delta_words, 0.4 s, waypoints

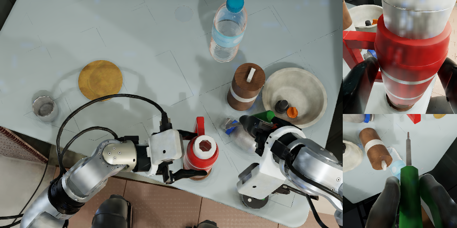R 131 680 198, -30 75 59, -85 -49 18, 18. L 51 810 174, 91 39 11, 13 -3 -99, 59. Camera 937, 0 95 30, 100 0 0

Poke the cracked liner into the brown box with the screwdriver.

R right 37 down 29 away 13 tipnear 6 cw 19 tipleft 23 close 13 L left 1 up 65 away 2 tipaway 1 tipright 2 close 13
